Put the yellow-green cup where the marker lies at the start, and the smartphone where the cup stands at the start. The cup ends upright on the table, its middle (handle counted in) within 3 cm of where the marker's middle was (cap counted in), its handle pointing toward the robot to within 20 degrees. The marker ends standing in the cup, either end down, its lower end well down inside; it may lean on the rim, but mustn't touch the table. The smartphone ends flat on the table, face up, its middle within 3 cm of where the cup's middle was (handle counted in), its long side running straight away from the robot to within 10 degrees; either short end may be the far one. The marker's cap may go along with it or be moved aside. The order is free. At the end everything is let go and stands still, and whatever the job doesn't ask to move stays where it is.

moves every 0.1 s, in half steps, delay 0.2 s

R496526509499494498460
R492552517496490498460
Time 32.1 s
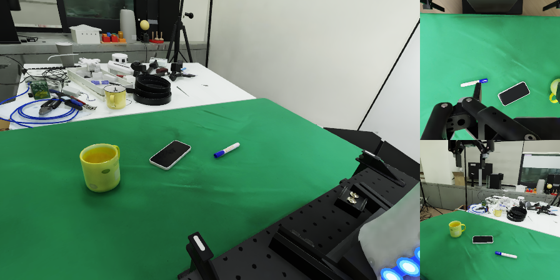C531 R534485363505600494416501446088e594400267

R488580526494476494460
R485596533491464494469
R490582530491466494480
R491582531490462492490
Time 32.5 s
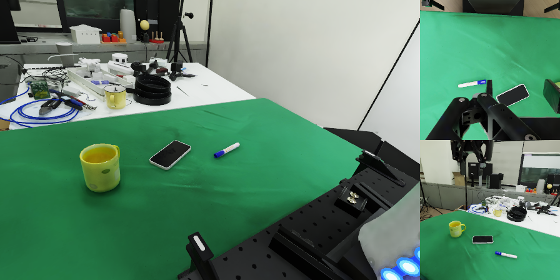C531 R533491365507599492419501442060e592399271

R492582536492458491500
R493562530495464492500
R491566534494462490500
R488570538494458490500
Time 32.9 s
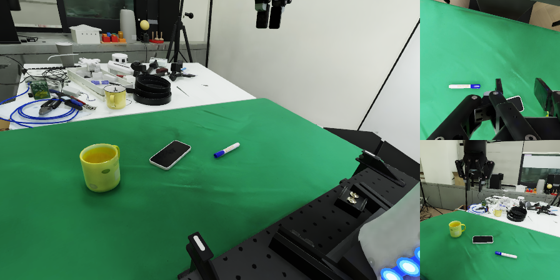C531 R531503368512599489430501428044e586396281

R489556535495464492500
R487564539494462490500
R486572542494458490500
R487558539495464492500
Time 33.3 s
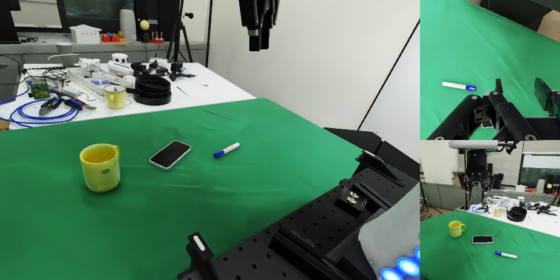C531 R530513371519597488444501417044e580396290

R487568539494462490500
R484574543494458487500
R486560537496464490500
R484568538497462488500
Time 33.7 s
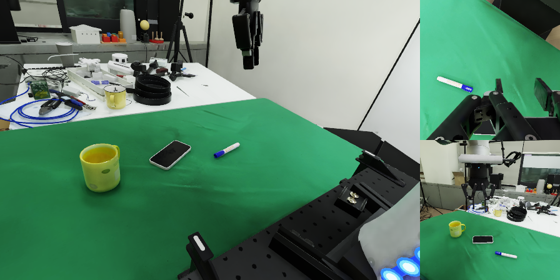C531 R529523374526596489460500409044e573397299

R482574539497458488500
R484560534498464489500
R480568536498462489500
R481574541497458488500
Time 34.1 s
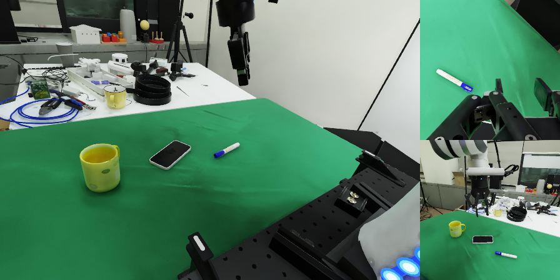C531 R528533378534594493477501403044e566399308

R483560537498464489500
R482570535498462489500
R480576539499458487500
R482562535501464490500
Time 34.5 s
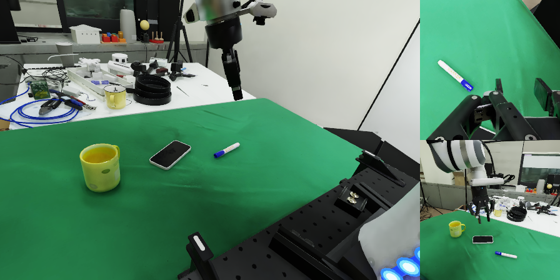C531 R527543382540592498494501400044e560403315

R479570534500462488500
R480576539501458487500
R484562534501464490500
R483572537501462490500
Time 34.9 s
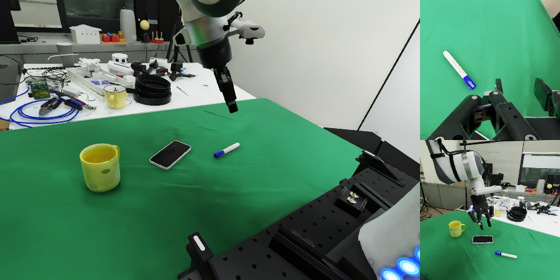C531 R525553385545589506512501401044e553408322

R483578541503460489500
R487564539504466491500
R485572540504464488500
R484578543506460487500
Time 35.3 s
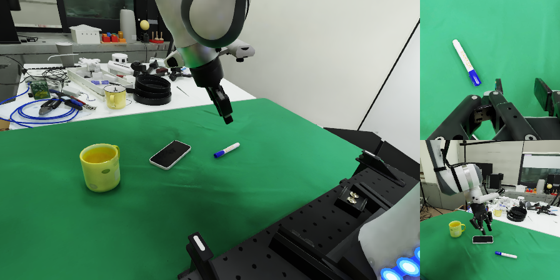C531 R523563389548586515530500405044e547414327

R486564537506466491500
R487574539508466490500
R486578542508462490500
R488564538509470492500
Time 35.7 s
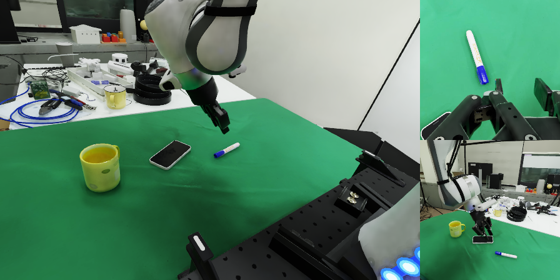C531 R522573393550583526548499412044e540421332

R490570537508470495500
R491566539508472495500
R493564538508472495500
R492556533510478496500
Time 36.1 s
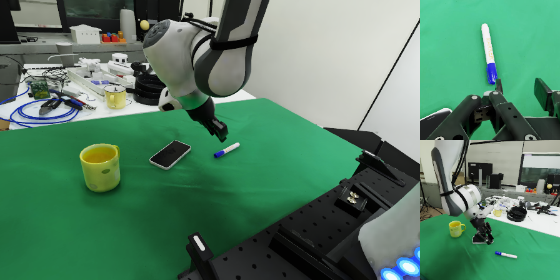C531 R522583396548580536562498421044e534429334

R495548529506486498500
R496538528506492501500
R498532527504494502500
R499526524504496502500
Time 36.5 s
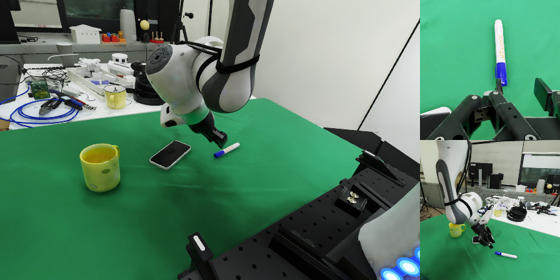C531 R522590400547577543569498428044e529435336

R499524522
R499522517
R499522517504496502500
R501522516
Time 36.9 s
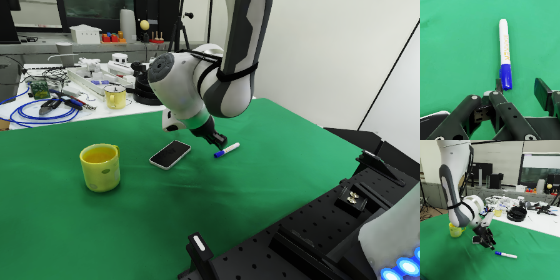C531 R522594402546577544571498429044e528439337

R500518514
R497512511
R495508510
R494504509
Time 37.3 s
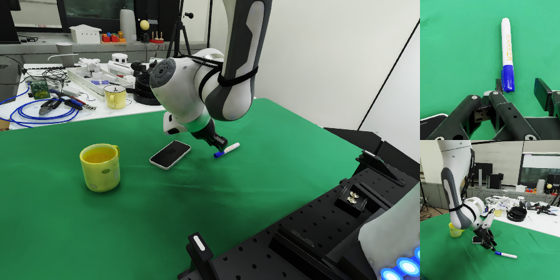C531 R523596403546576545571498430044e527441338

R495504508
R496504505
R498504504
R499504503
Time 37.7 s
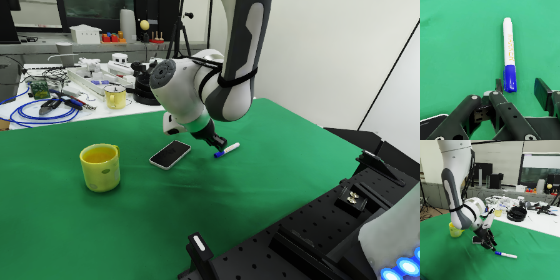C531 R523596404546576546572499430044e527441338

hold
hold
hold
hold
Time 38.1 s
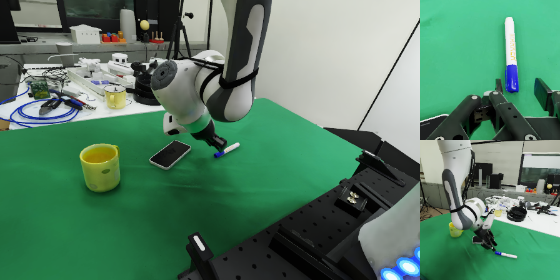C531 R522597404545576546572500430044e527442338

hold
R506512506
R511524510
R513532513
R511528510
R508526509
R505524508
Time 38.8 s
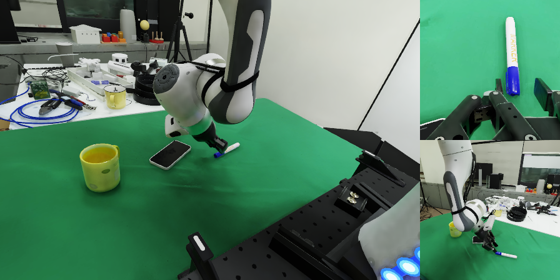C531 R524599405545576547572500431044e526444339

R505522508
R505520508
R508520509
R508520509
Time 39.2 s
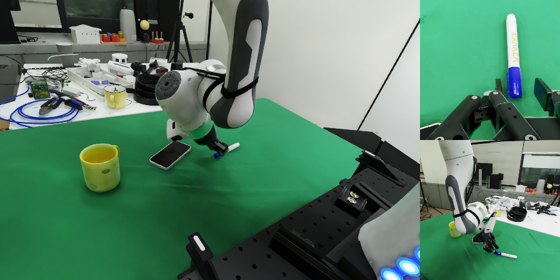C531 R525602406545576547572500431044e525447340

R507518507
R505514504
R502508503
R501504502
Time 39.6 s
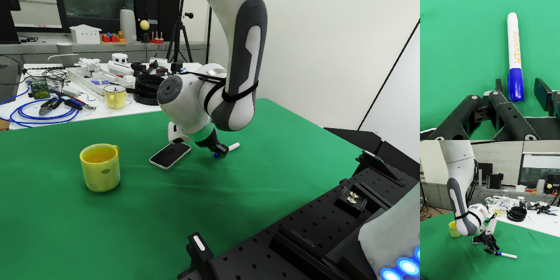C531 R526605407545576547572500431044e525449341

hold
hold
hold
hold
hold
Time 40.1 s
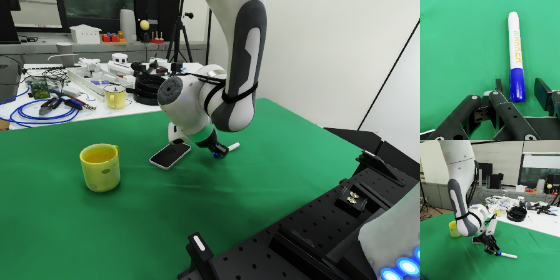C531 R526605408545576547572500431044e525450341

hold
R496502498
R496500498
hold
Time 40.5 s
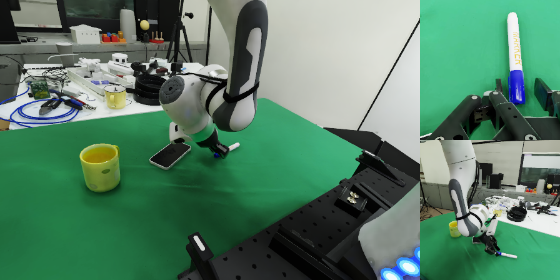C531 R526605408545576546572500430044e525450342

hold
hold
hold
hold
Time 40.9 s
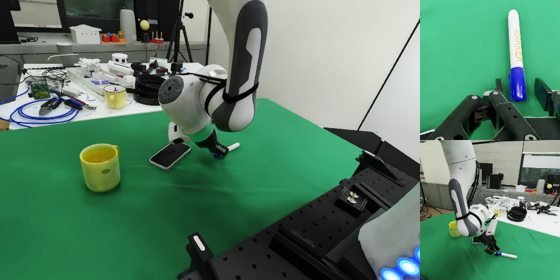C531 R526606407545577546572500430044e525450342

R503498501499498498460
R503498501499498498460
R503498501499498498460
R502498499500500500469
R502498499500500500479
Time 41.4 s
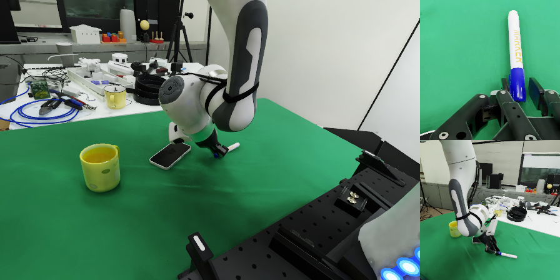C531 R526606408545577546572500430026e526450342

R502498499500500500482
R502498499500500500482
R502498499500500500482
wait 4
R495472496
R489444493
R473402484494506506490
R461366472488514510490
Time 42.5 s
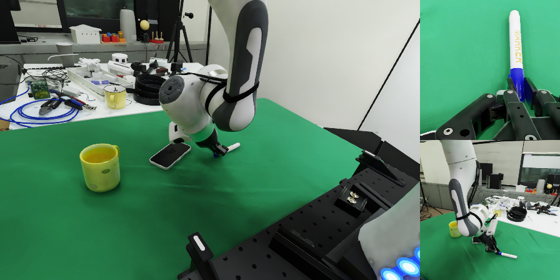C531 R525605408544577546572500431018e526448342

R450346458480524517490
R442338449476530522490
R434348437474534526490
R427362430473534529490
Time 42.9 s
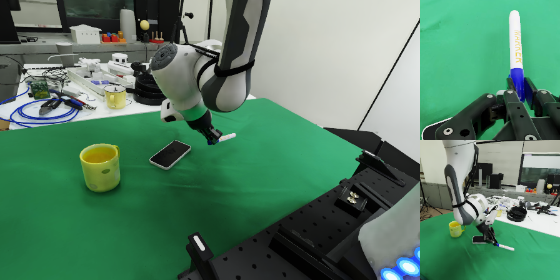C531 R517590407542582540567502426018e532437339

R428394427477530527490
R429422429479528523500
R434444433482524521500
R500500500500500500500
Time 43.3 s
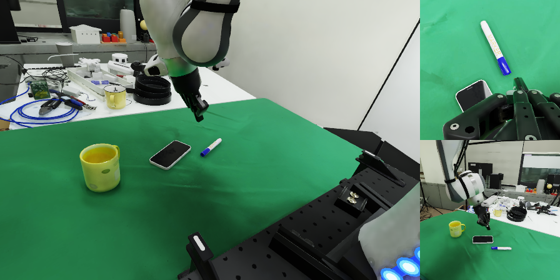C531 R504570400533591524554502416000e542423336

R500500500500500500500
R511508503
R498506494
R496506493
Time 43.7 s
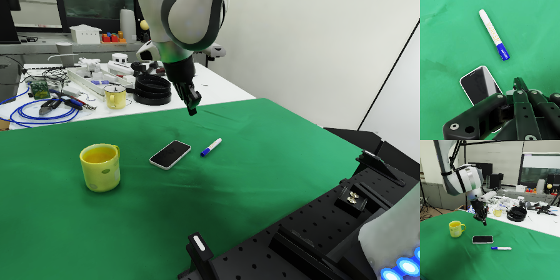C531 R500566398531593521552502414000e544420334

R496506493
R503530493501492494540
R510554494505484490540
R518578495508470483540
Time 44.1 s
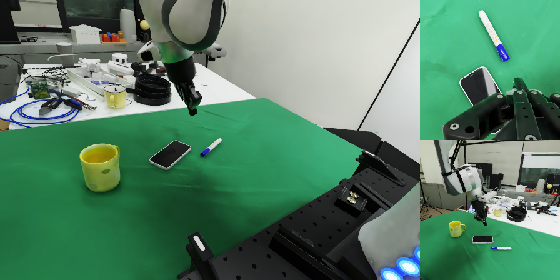C531 R501566398531593521552502414002e544420334

R522596498513464480531
R522602501518460479521
R521602503519460481512
R512574504516472488500
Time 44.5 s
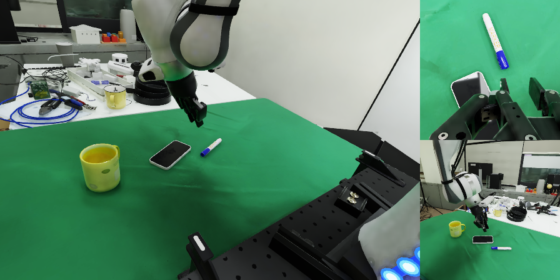C531 R504575398535589530565500424037e540424335

R509566511516476492500
R505556518517476494500
R502552522517476494500
R498544520514482496500
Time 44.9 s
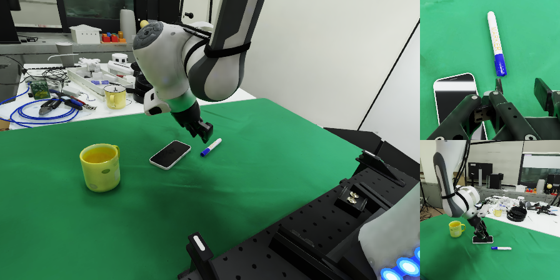C531 R508586397537583542577498436044e532432335

R496542519511488498500
R492536521508492502500
R492532521507494503500
R494530520507494503500
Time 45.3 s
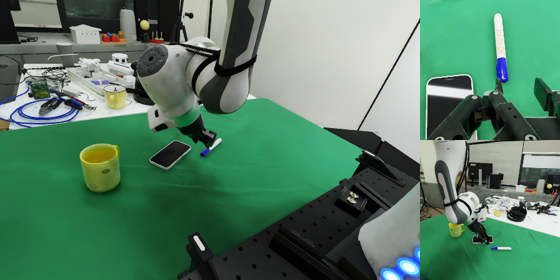C531 R510591399536579549583497444044e528436335

R495530518507496503500
R495530518507496503500
R493530516507496503500
R491526515507496503500
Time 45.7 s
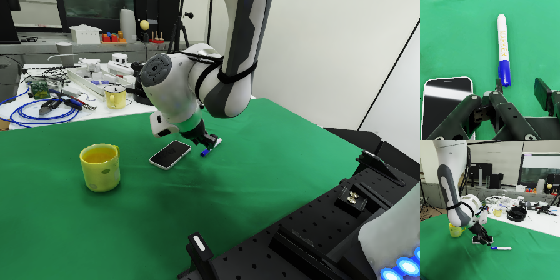C531 R511594401535578552585497447044e526439335

R489520512505498504500
R488514510505500504500
R488512507503500505500
R488510507503500505500
